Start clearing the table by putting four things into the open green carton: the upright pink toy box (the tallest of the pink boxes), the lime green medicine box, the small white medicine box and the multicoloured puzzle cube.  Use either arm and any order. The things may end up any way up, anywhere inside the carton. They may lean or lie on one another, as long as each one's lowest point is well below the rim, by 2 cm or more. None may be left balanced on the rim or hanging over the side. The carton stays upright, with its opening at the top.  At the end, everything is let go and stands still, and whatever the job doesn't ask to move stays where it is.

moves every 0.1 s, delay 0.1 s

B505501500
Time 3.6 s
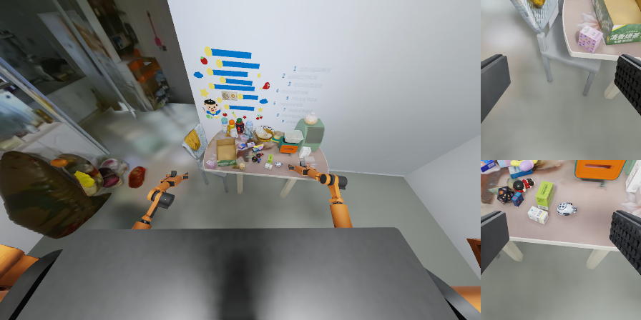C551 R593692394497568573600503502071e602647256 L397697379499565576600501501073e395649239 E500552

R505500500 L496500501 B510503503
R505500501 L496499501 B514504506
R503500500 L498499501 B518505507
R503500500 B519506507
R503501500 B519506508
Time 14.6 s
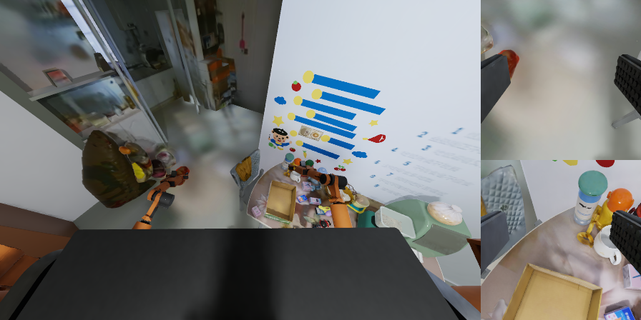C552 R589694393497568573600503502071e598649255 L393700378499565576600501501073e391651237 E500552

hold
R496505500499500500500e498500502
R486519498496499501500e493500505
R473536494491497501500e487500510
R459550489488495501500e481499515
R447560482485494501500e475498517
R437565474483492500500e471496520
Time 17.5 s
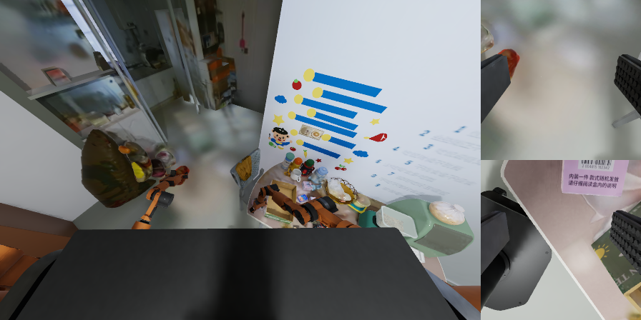C552 R534768335499600500589501546071e564628288 L400696377499566575600501501073e398649236 E500552

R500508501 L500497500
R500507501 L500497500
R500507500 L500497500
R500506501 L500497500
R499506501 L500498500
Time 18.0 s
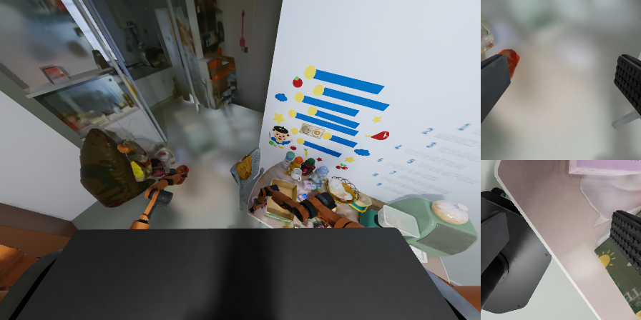C552 R531768333499600500589501545071e559626288 L397692375499566575600501501073e394649235 E500552

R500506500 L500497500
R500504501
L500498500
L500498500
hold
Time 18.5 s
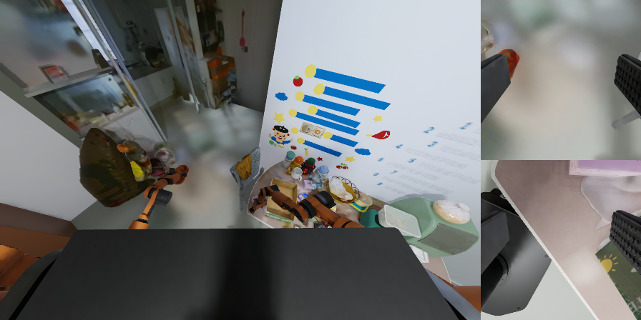C552 R532770339499600500589501545071e559627294 L398692381499566575600501501073e395650242 E500552

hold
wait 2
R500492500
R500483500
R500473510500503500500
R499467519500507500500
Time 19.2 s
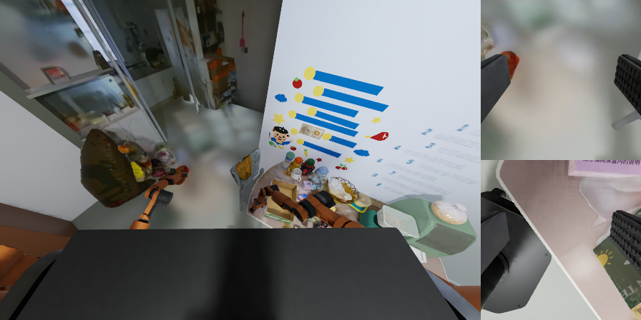C552 R531766334499600500589501545071e558624289 L397691376499565576600501500073e393648236 E500552

R499469528500504500500
R499473532e501490515 L500504499
R499476534 L500508499
R500478533 L500507500
R500488520 L500504500
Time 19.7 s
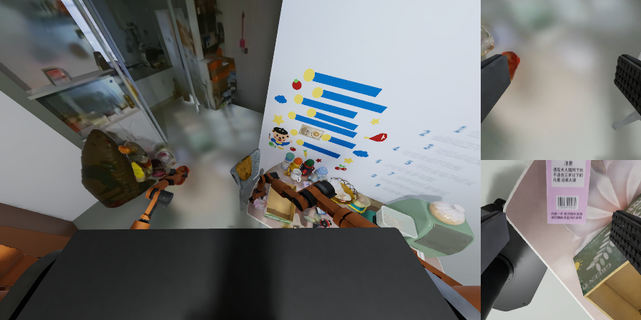C552 R533755349500600500591500542071e561619298 L400694378499565576600501501073e397649237 E500552

R500498506
hold
L500498500
hold
hold
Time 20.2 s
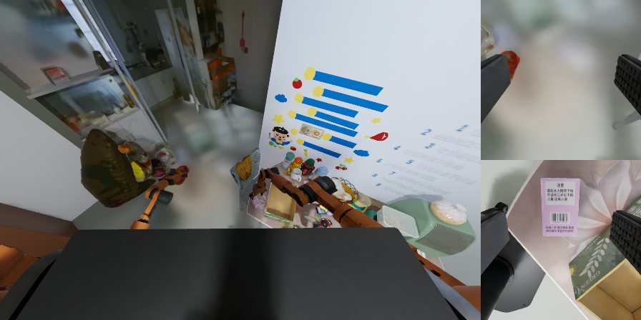C552 R530750352499600500591501541071e558617299 L397693376499565576600501500073e394649236 E500552

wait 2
R500515499
R500530499500501500500
R500521500
R500519500
R500522500e500529497 L500497500
R500522499 L500495500
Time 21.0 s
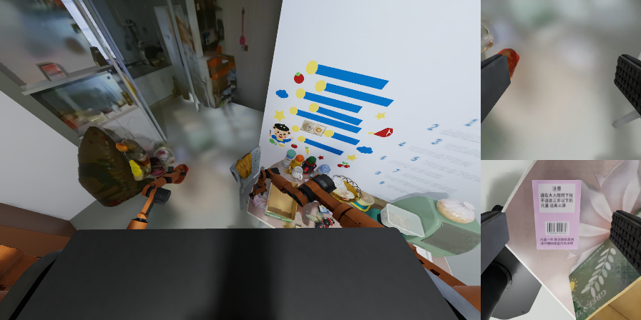C552 R532757354499600501592501540071e559622300 L398692377499566575600501500073e394655238 E500552

R500514499499501500500 L500493499
R500511500 L500492499
R500512500 L500491500
R500511500 L500492500
R500509500 L500493499
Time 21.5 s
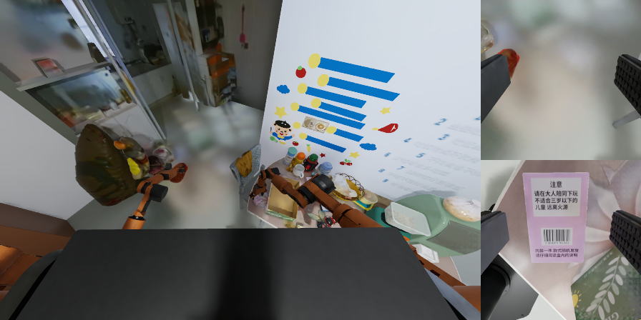C552 R533755355499600500592501539071e560621301 L399683378499566575600501500073e394653242 E500552

R500507500 L500494499
R500506500 L500495500
R500506500 L500495500
R500507500 L500497500
R500506500 L500497500
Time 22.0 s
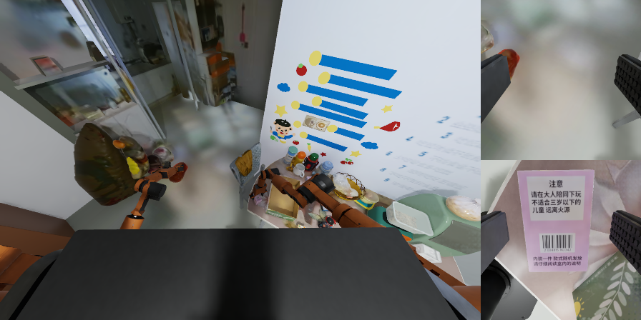C552 R533757348499600500593501538071e559623294 L399681373500566575600501499073e392654238 E500552

R499504501
Re499505497 L500498499
Re500505497 L500498500
Re500505497
Re500505497
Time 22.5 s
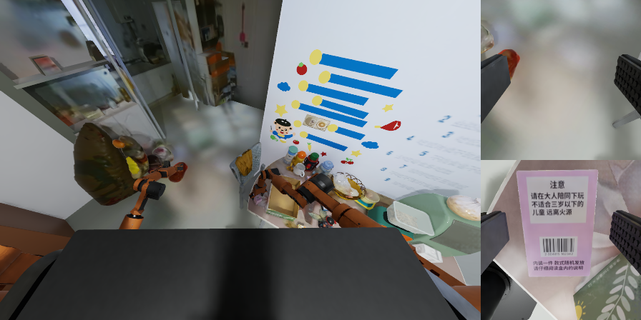C551 R535753354499600500592501539071e562619300 L401675377499566575600501501073e396650242 E500552

Re500505497
Re500505497
R500501500500500499460
R500501500500500499460
R500501500500500500470
R500501500500500500489
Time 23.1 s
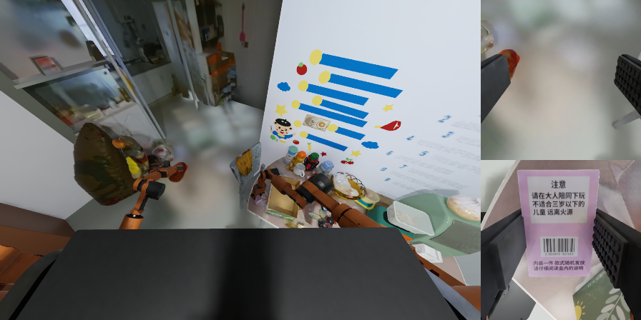C551 R535753354499600500592500540042e561619300 L401675377499566575600501501073e396650242 E500552

R500501500500500500494
R500501500500500500494
R500500500500500500494
R500490500500500500504
R500480500
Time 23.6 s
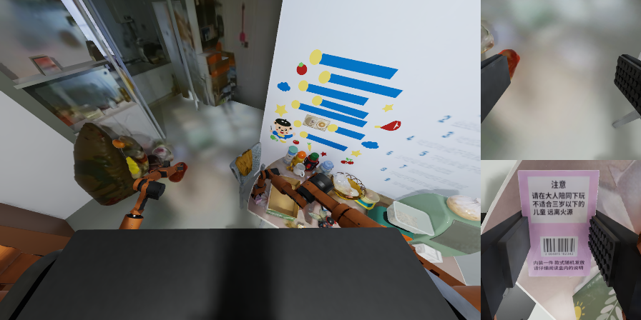C551 R535752354499600500592501540036e562618300 L401674377499565576600501501073e396650242 E500552

R500464500 L500498499
R501453500e557555468 Le500506502
R501443496e584593447 L500504500e500510502
R518437483e584592447 L500504500e499513503
R536433469500491496500e579570454 L501508500e499510501
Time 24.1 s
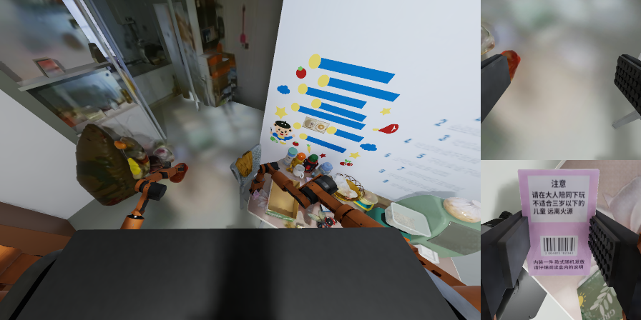C552 R529745360496600500592504538037e566624299 L399680378499566576600501500073e394653243 E500552

R543431464500482496500e570544464 L500506500
R548444465500478497500e561526474
R544464475500480498500e548513484 L500497500
R524486488499490499500 L500498500
R506498497
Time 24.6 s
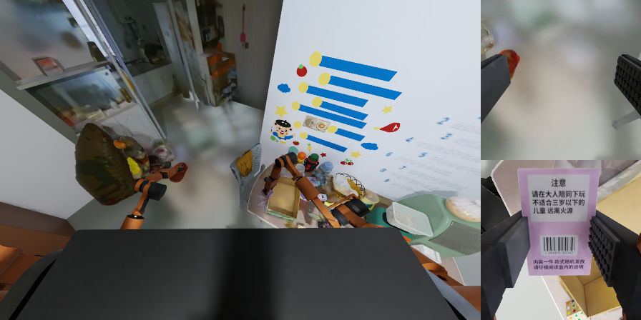C552 R548719341500600501578500562037e593642279 L399681373500565576600501499073e392654238 E500552

hold
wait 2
R513509494500497500500e512505492
R543525482500490500500e537511475
R566535470500485500500e555513462
R555527471499489500500e546508466
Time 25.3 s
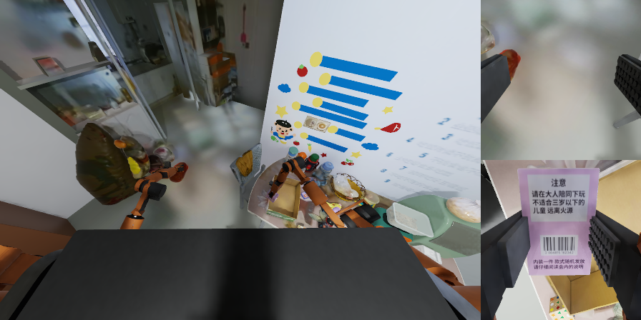C552 R559725336499600501570500571037e602644273 L399681373500565576600501499073e392654238 E500552

R525512486499496500500e520503485
R504502498
hold
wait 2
R498509500e498501500
R496529501e493502500
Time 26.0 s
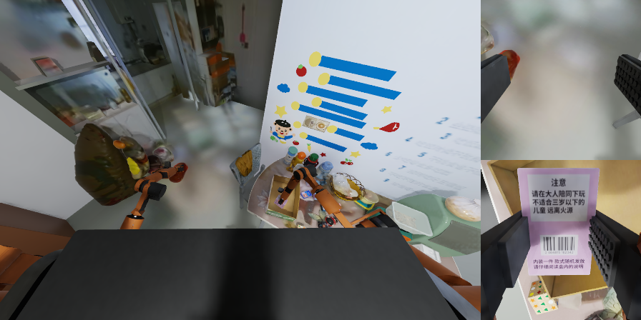C552 R570731330499600500565501576037e612646266 L399681373500565576600501499073e392654238 E500552

R496548501e488503501
R499556500e486503502
R502551498e487503501
R503533498e491502501
R502513499e497501500
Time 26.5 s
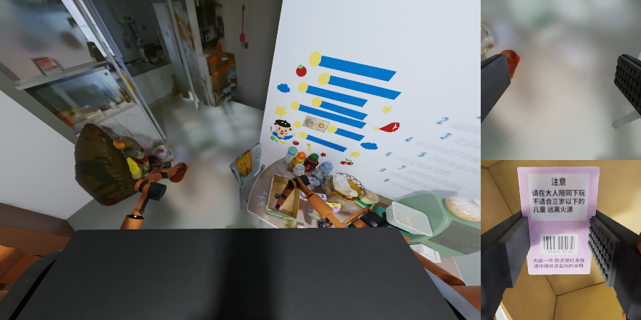C552 R570755330499600499565501576037e607647266 L399681373500565576600501499073e392654238 E500552

R500502500
hold
hold
hold
R500500500500500500523
R500500500500500500523
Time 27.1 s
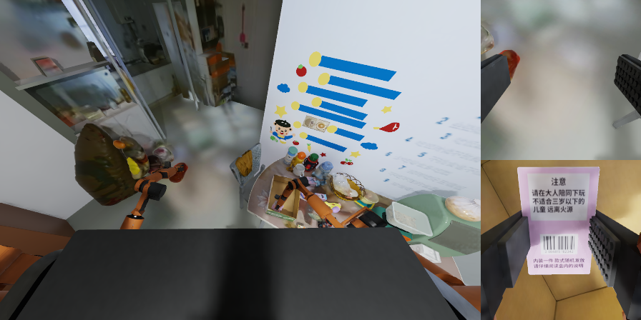C552 R570757330499600499565501576039e606647266 L399681373500565576600501499073e392654238 E500552

R500499500500500500517
R500498500500500500505
R500488500
R500477500
R505464495
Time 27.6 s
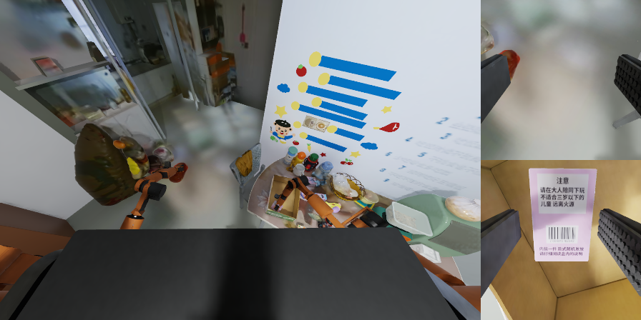C552 R569754330499600500564501577057e607647266 L399681373500565576600501499073e392654238 E500552

R509455490
R517459480500492499500
R523464473501484499500
R516481483500490500500
R506497495
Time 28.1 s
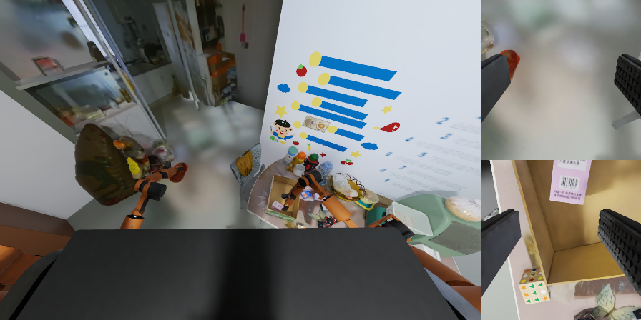C552 R577732322500600500554500584057e621646259 L399681373500565576600501499073e392654238 E500552

hold
hold
hold
R517510483500497500500e516500482
R553528442500490500500e550494441
R577532407500484500500e571481413
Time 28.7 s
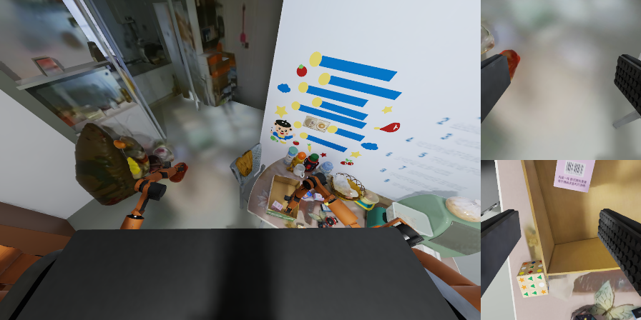C552 R582735316498600501548500587057e627645253 L399681373500565576600501499073e392654238 E500552

R563519417499487499500e558475428
R528506462499495499500e524486470
R505502493
hold
hold
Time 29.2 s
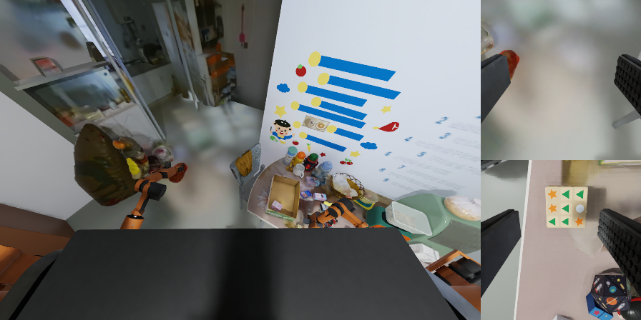C552 R603742289500600500536501593057e647638229 L399681373500565576600501499073e392654238 E500552

hold
hold
R501515502500500500515
R502530504500500500515
R501521502500500500511
R501518502
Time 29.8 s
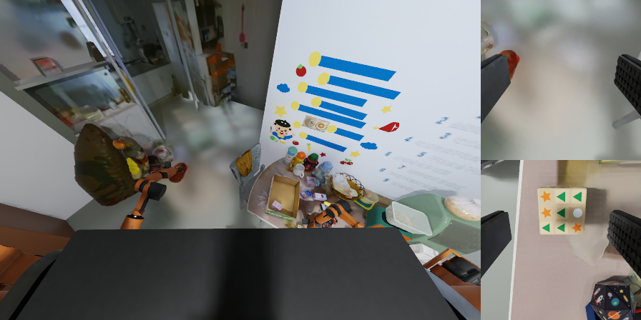C552 R603749290499600500536500593070e644640230 L399681373500565576600501499073e392654238 E500552

R502522503
R500521502
R500514501
R500511500
R500511501
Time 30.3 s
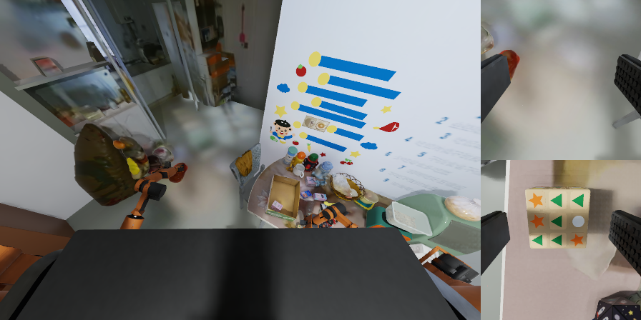C552 R604757291499600500536500593070e641642231 L399681373500565576600501499073e392654238 E500552

R499510500
R499508500
R500506501
R500506500
R500506500
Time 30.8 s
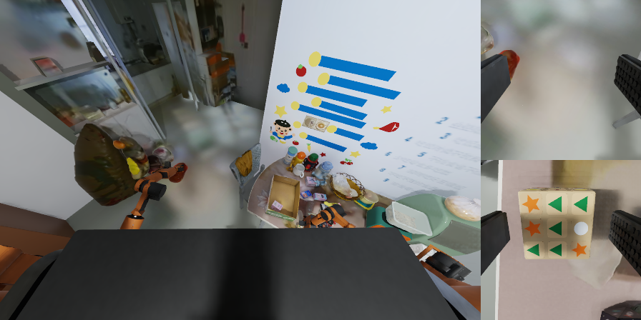C552 R604762291499600500536500593071e639643232 L399681373500565576600501499073e392654238 E500552

R500506500
R500505500
R500503501
R499501500
hold
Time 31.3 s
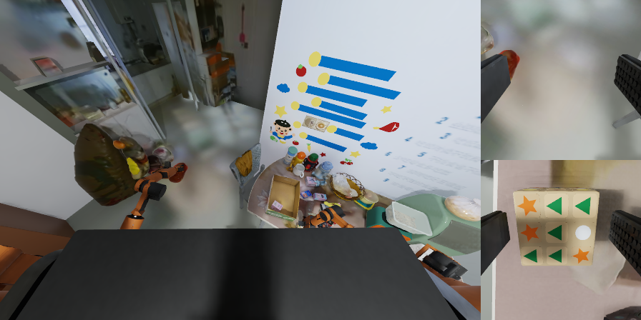C552 R604764291499600500536500593071e638643232 L399681373500565576600501499073e392654238 E500552

hold
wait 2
R500501500499500500471
R500500501500500500471
R500500501500500500480
R500501500500500500495
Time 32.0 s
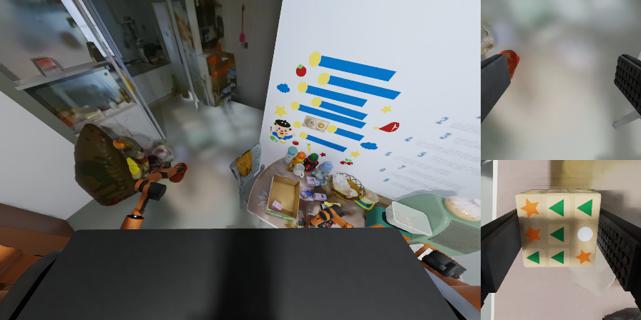C552 R604764292499600500536500593048e638644233 L399681373500565576600501499073e392654238 E500552

R500501500500500500495
R500500500500500500495
R500488500500500500505
R500478500
R501463500
R501451500
